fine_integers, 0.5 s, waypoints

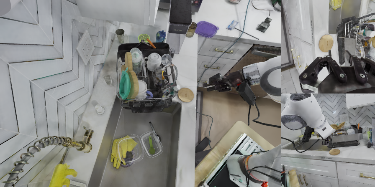R 424 -68 140, 51 43 -75, 58 48 66, 45. Camera 379 423 765, 35 -29 -89, -65 -76 0
42433,-6811,13977,11412,24329,9295,4475

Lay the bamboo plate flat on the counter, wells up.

45879,-6391,17049,4673,25931,6049,4537
